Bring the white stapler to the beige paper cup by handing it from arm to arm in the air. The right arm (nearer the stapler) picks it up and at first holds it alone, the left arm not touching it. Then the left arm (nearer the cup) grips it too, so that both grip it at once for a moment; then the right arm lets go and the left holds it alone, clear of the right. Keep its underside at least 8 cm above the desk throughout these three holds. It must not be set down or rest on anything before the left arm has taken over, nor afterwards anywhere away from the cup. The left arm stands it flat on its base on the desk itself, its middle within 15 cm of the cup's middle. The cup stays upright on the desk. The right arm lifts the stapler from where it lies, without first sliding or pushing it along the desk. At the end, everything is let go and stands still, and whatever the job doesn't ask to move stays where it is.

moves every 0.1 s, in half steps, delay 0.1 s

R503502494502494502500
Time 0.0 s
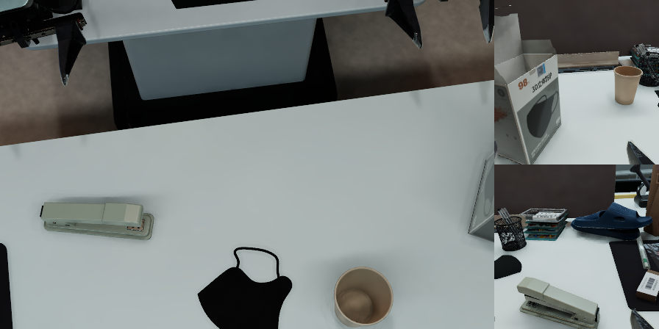C569 R434703360525505403403505475088 L572702378507501400400503493088

R504504486505488507500
R509502477508474513500
R517494470506464517500
R520490463505454519500
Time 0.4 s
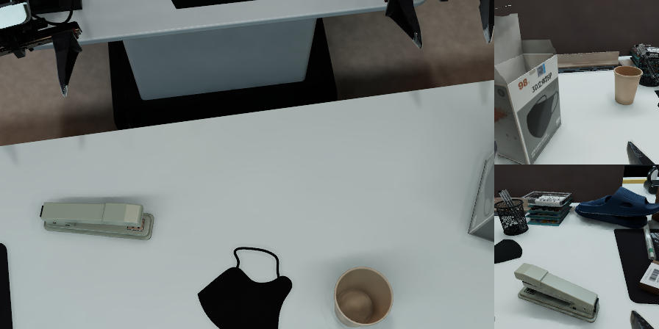C569 R433707356532515406405503468088 L572702378507501400400503493088

R518492458507450523500
R513494455508448526500
R508500457508446526500
R504510462512446526500
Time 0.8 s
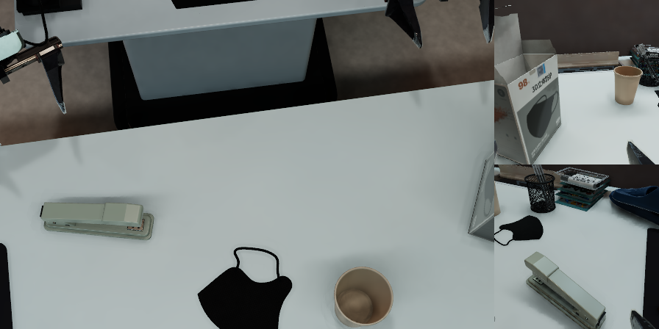C569 R435707348554528421418496443088 L572702378507501400400503493088

R503516466515448524500
R503520468517448525500
R500522470519448523500
R498524473519448523500
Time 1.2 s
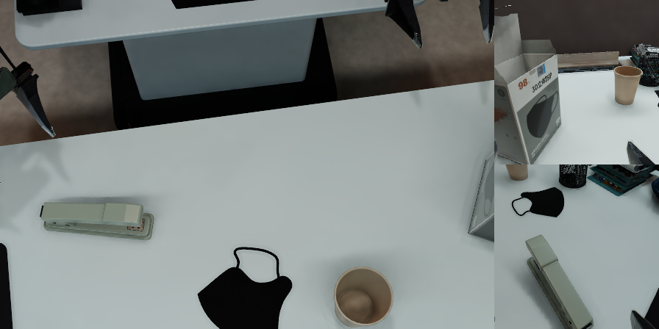C569 R434710338568546443440492421088 L572702378507501400400503493088

R499526478519448521500
R503530482519448521500
R506536485521448523500
R512534498517456519500
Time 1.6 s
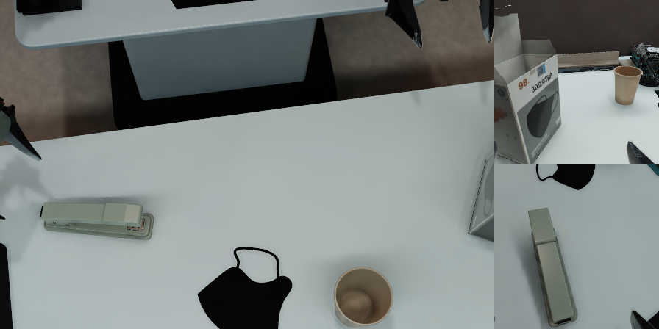C569 R432715330573562471467495406088 L572702378507501400400503493088

R515528506516464515500
R513516510511476510500
R511510510509484505500
R506502511506492501500
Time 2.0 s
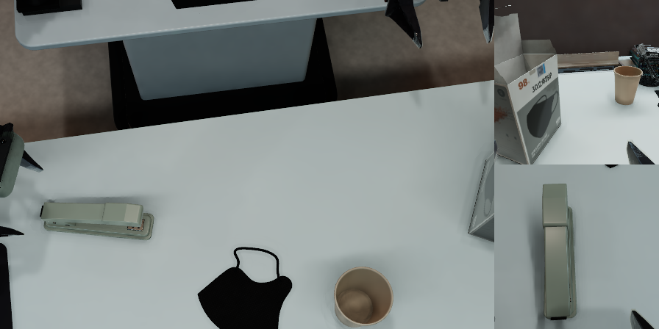C569 R433720329570571490487499401088 L572702378507501400400503493088

R507500509504496499500
R505496509
R505496509
R505496509
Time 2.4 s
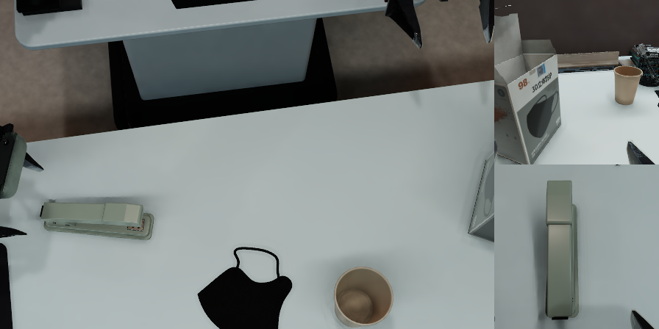C569 R434721329570571492490499401088 L572702378507501400400503493088

R505496509
R503496507
R504496503
R504496501
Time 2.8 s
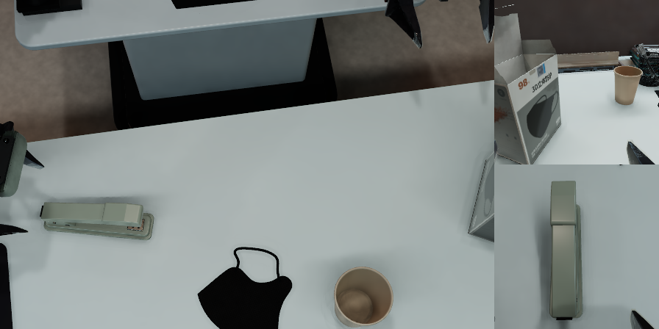C569 R434721330570571494490501400088 L572702378507501400400503493088

hold
hold
hold
hold
hold
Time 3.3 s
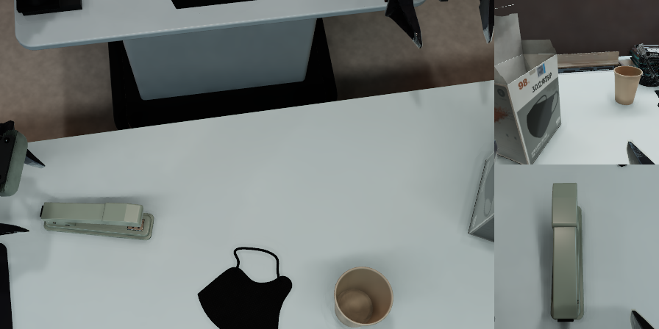C569 R434721330570571494490501400088 L572702378507501400400503493088

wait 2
R510520499500500500495
R522542499500498500495
R543568498502496500478
R553584494502494500480
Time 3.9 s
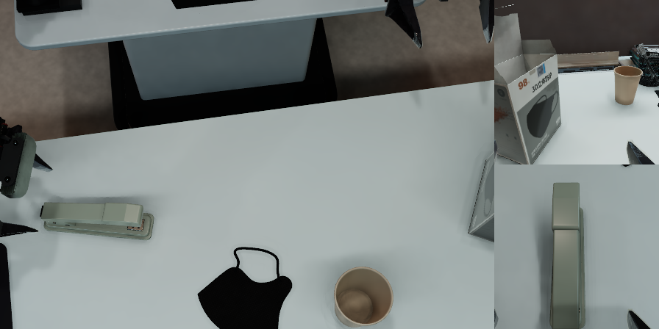C569 R437725330571571495492501400080 L572702378507501400400503493088

R548572493502496500480
R536552491500500502490
R519530493498502502493
R509520495
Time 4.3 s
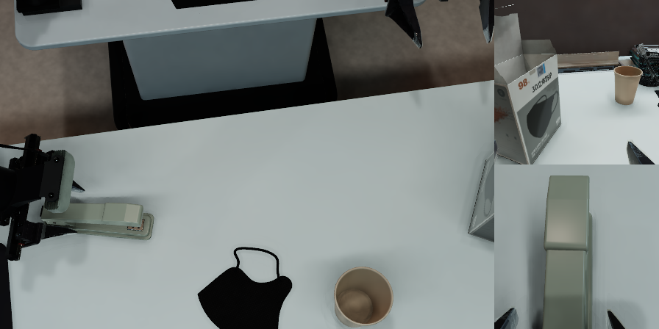C569 R446736330571571498495502400057 L572702378507501400400503493088

R502514498500502502460
R500510500502500502460
R498508502502500502460
R498508502502500502475
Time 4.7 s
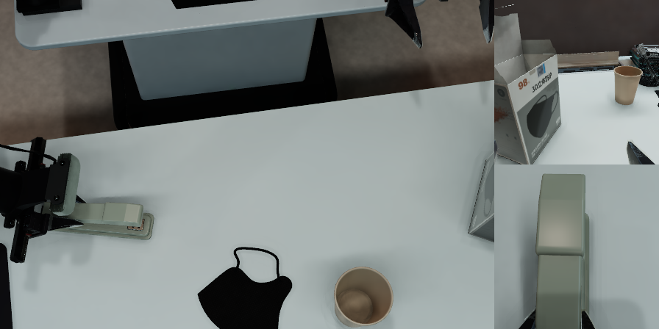C569 R447737329571571497494501400026 L572702378507501400400503493088

R498508502502500502475
R498508502502500502475
R498508502
R498506502
R498506502
R498506502
R498506502
R496506501
R496506501
R498506502
R498490502 L486498496504508499500
R498476502 L473496494507514497500
R502444502500494502490 L449488488511528494500
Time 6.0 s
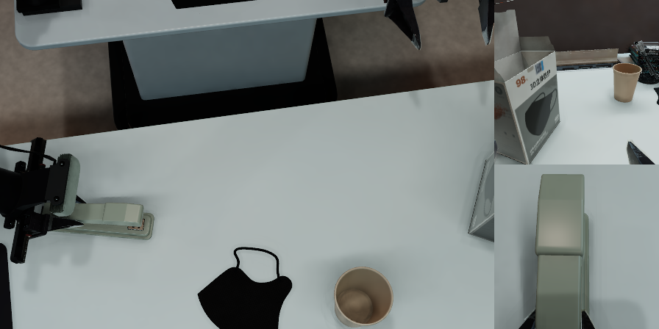C569 R447737329571571497494502400025 L571703378505504400400504495088

R507412505500488498490 L435482486513536492500
R532376513497478493490 L422480482518544489500
R553362524495470491490 L414482483520548489500
R581378542498466490490 L410482482520550487500
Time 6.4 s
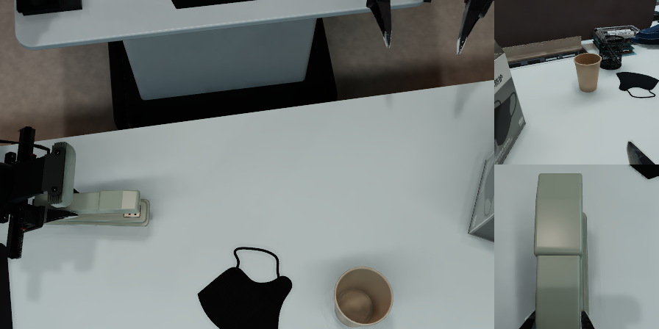C569 R448724330568574504503503400025 L559700375483515403402507518088

R597398555499466490490 L410482482520550487500
R612426561501466490490 L410482482520550489500
R618440562499468492490 L409484484522552489500
R620456562499470492490 L411484487522552489500
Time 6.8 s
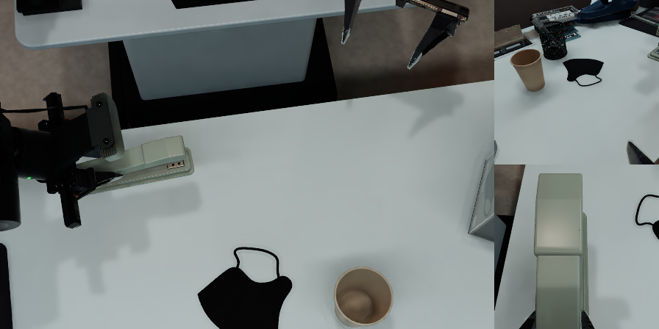C569 R466711339565573520526504404025 L543697371456531416413509549088

R620462560499470492490 L411484489522552489500
R604468550499476490490 L411484489522552489500
R587476541501480490490 L410484491522552489500
R559480527501488492490 L424488495518544490500
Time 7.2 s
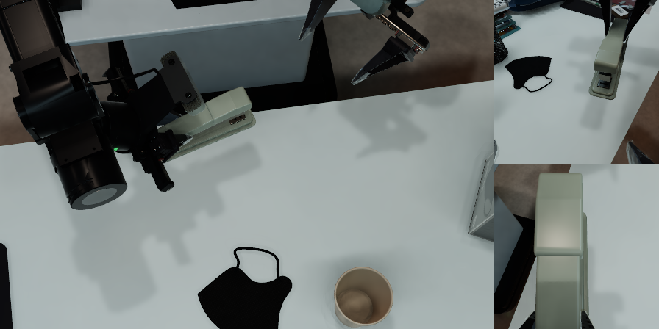C569 R486708350560573533545503411025 L527694367435546439433504574088

R540478516501494492490 L437490499515538492500
R523476507501498490490 L459494502511526496500
R512478502501500492490 L473494506507520497500
R508478501501502492490 L485494508504512501500
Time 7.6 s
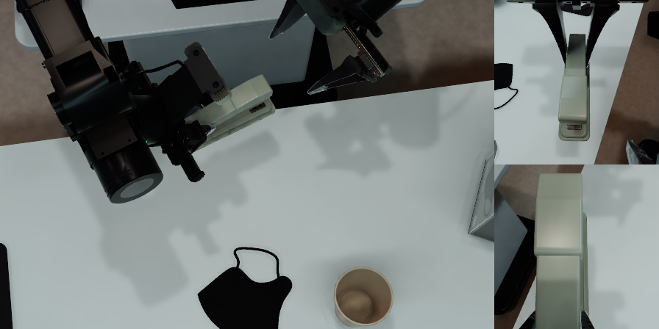C569 R491708353558573536549504413025 L517693365427554457449500586088

R508478503501502490490 L491494507502506502500
R508480503501502490490 L495496507
R508478503499502490490 L495494505
R508478503499500490490 L497494506
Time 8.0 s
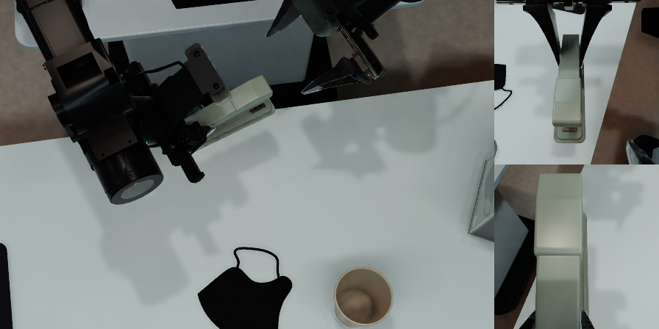C569 R491708353558573536549504413025 L516693365427555460451499587088

R508482501501500492490 L497494506
R506492501 L497496504
R502496500 L498496502
hold
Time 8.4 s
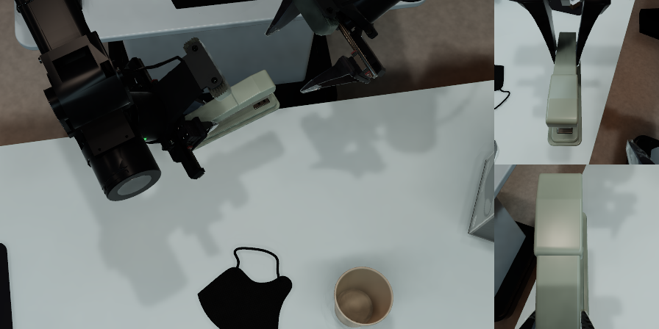C569 R492705353561571536548502413025 L515693366426554461452498588088

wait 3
L483510489498500500495
L467522479498500500495
L449540462498498500478
L440550453498494498481
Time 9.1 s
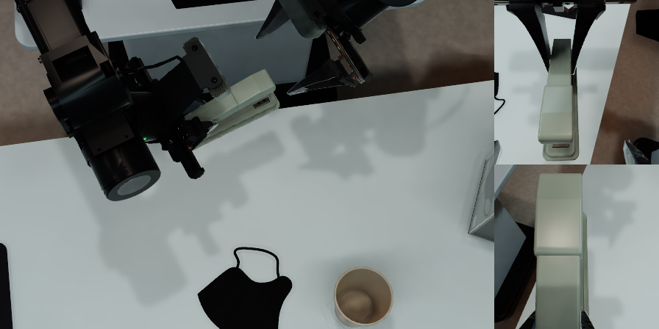C569 R492705353561570536548502413025 L510695364424553462454499589080

L448542458498494500481
L463530466496494499490
L481514475496496499493
L490510482
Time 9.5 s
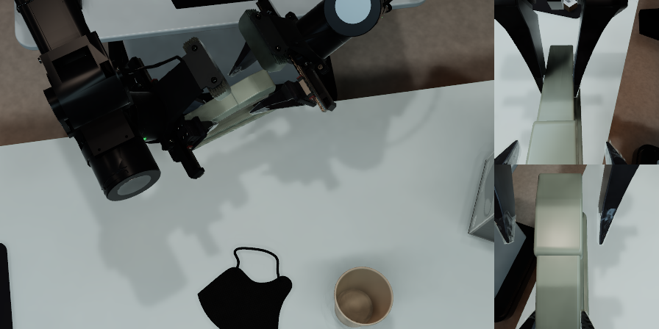C569 R492705353561570536549502413025 L501702359425554462454499589057

L498504488498496500460
L499502492498496500460
L501502492498496500460
L501502496500498500474
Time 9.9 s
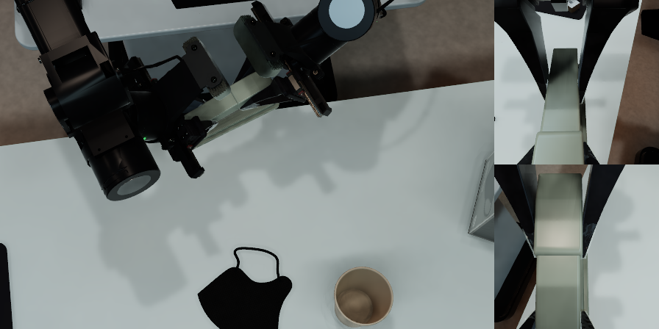C569 R492705353561570536549503413025 L500703358425554461453499588028

L501502496498498500474
L501502496498498500474
L501502496
L503502496
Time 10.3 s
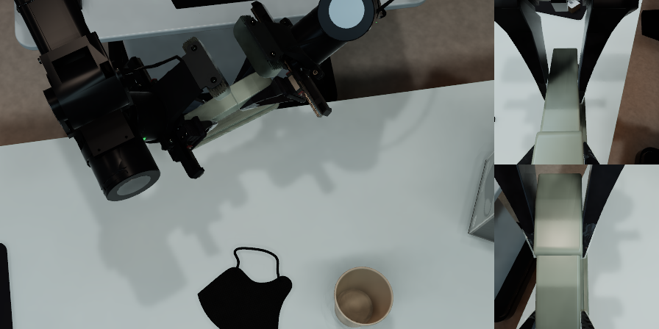C569 R492705353561570536549503413025 L500703358425553460453499588028

hold
hold
hold
R502500500500500500522
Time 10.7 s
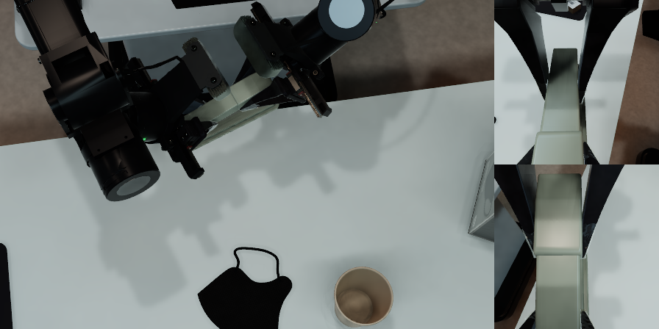C569 R492705353561570536549502413025 L500703358425553460453500588028

R502500500500500500522
R500500500500500502519
R492508499499500506500 L496490501
R492510497497500506500 L494488501
